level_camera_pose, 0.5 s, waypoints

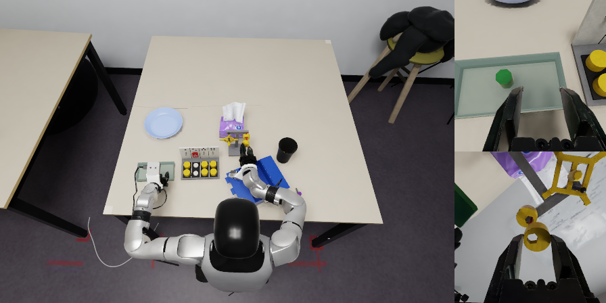R 91 933 541, -8 15 98, -78 -62 4, 29. L -264 1011 453, 5 61 79, 100 -1 -6, 39. Camera 1077, 1 87 48, 100 -1 0
R523733385492515598422438504029 L434753363505561579600499494039

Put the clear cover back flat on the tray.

R523733385492515599422438504000 L423753362497559581600499505039
